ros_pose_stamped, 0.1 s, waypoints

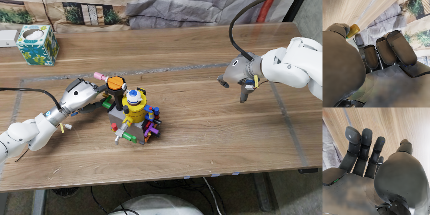R 504 -275 208, -13 5 -99, 90 43 -10, 59, tips -67 129 239, -68 201 238, -92 134 186, -105 129 163, -107 127 139. L 608 155 72, 61 -36 -71, 62 -34 71, 15, tips -68 148 217, -67 174 217, -36 153 135, -15 153 131, 1 157 123. Camera 23 -17 876, 55 -3 -84, -5 -100 0
right_pose: {position: {x: 0.5036, y: -0.2754, z: 0.2082}, orientation: {x: -0.532, y: -0.844, z: 0.013, w: 0.069}}
right_gripper: {position: 0.0585}
right_thumb: {thumb_x: -0.0673, thumb_y: 0.1288, thumb_z: 0.2392}
right_index: {index_x: -0.0679, index_y: 0.2014, index_z: 0.2376}
right_middle: {middle_x: -0.0918, middle_y: 0.1340, middle_z: 0.1858}
right_ring: {ring_x: -0.1051, ring_y: 0.1293, ring_z: 0.1625}
right_little: {little_x: -0.1073, little_y: 0.1273, little_z: 0.1389}
left_pose: {position: {x: 0.6085, y: 0.1548, z: 0.0721}, orientation: {x: 0.797, y: 0.468, z: 0.184, w: 0.334}}
left_gripper: {position: 0.0155}
left_thumb: {thumb_x: -0.0684, thumb_y: 0.1478, thumb_z: 0.2172}
left_index: {index_x: -0.0671, index_y: 0.1742, index_z: 0.2173}
left_middle: {middle_x: -0.0356, middle_y: 0.1530, middle_z: 0.1351}
left_ring: {ring_x: -0.0151, ring_y: 0.1535, ring_z: 0.1307}
left_little: {little_x: 0.0012, little_y: 0.1573, little_z: 0.1231}

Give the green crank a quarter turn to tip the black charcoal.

right_pose: {position: {x: 0.5036, y: -0.2754, z: 0.2082}, orientation: {x: -0.533, y: -0.843, z: 0.009, w: 0.071}}
right_gripper: {position: 0.0604}
right_thumb: {thumb_x: -0.0674, thumb_y: 0.1293, thumb_z: 0.2391}
right_index: {index_x: -0.0684, index_y: 0.2002, index_z: 0.2374}
right_ring: {ring_x: -0.1050, ring_y: 0.1293, ring_z: 0.1624}
left_pose: {position: {x: 0.6066, y: 0.1569, z: 0.0501}, orientation: {x: 0.807, y: 0.468, z: 0.175, w: 0.316}}
left_gripper: {position: 0.0170}
left_index: {index_x: -0.0669, index_y: 0.1738, index_z: 0.2172}
left_middle: {middle_x: -0.0356, middle_y: 0.1531, middle_z: 0.1349}
left_little: {little_x: 0.0012, little_y: 0.1572, little_z: 0.1232}
